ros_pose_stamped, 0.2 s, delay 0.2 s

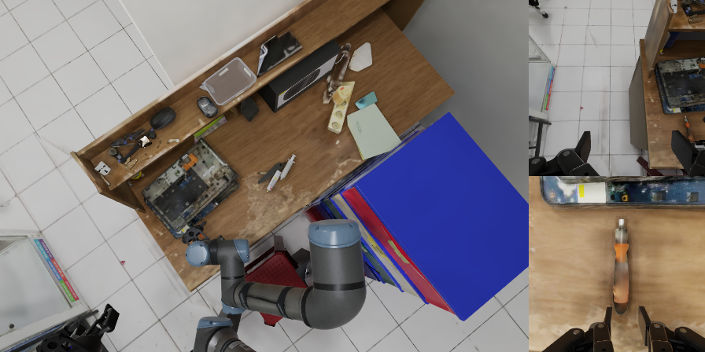R 347 21 38, 0 0 -100, 8 -100 -1, 33. L 374 319 420, 48 -3 -88, -1 -100 3, 87. Camera 291 -187 1345, 13 -10 -99, -60 -80 0
right_pose: {position: {x: 0.3474, y: 0.0212, z: 0.0376}, orientation: {x: -0.999, y: -0.041, z: 0.002, w: 0.003}}
right_gripper: {position: 0.0329}
left_pose: {position: {x: 0.3741, y: 0.3190, z: 0.4200}, orientation: {x: 0.969, y: -0.002, z: 0.247, w: 0.016}}
left_gripper: {position: 0.0873}

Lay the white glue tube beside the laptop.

right_pose: {position: {x: 0.3476, y: 0.0211, z: 0.0485}, orientation: {x: -0.999, y: -0.041, z: 0.001, w: 0.004}}
right_gripper: {position: 0.0331}
